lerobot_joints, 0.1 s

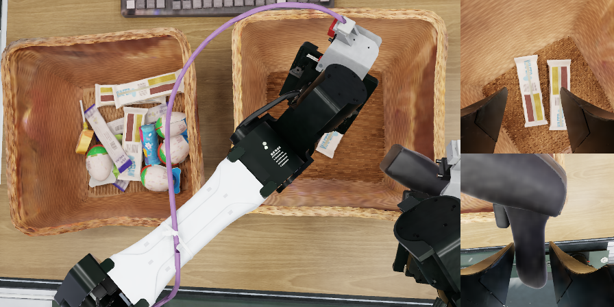R joints 35 72 81 -79 15 37, 205 -192 236, 40 -3 -92, -7 -100 0, 40. L joints -47 124 104 -23 -12 -11, 420 -83 120, 63 -36 -68, -49 -87 1, 62. Camera 286 -11 855, 3 11 -99, 2 -99 -11
{"right_j1.pos": 35.0, "right_j2.pos": 71.8, "right_j3.pos": 81.2, "right_j4.pos": -78.8, "right_j5.pos": 15.0, "right_j6.pos": 37.3, "right_grip.pos": 49, "left_j1.pos": -46.7, "left_j2.pos": 124.1, "left_j3.pos": 103.6, "left_j4.pos": -22.5, "left_j5.pos": -12.4, "left_j6.pos": -10.8, "left_grip.pos": 76}

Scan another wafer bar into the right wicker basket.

{"right_j1.pos": 35.0, "right_j2.pos": 71.8, "right_j3.pos": 81.2, "right_j4.pos": -78.8, "right_j5.pos": 15.0, "right_j6.pos": 37.3, "right_grip.pos": 0, "left_j1.pos": -46.8, "left_j2.pos": 124.9, "left_j3.pos": 103.2, "left_j4.pos": -23.0, "left_j5.pos": -12.3, "left_j6.pos": -10.4, "left_grip.pos": 77}
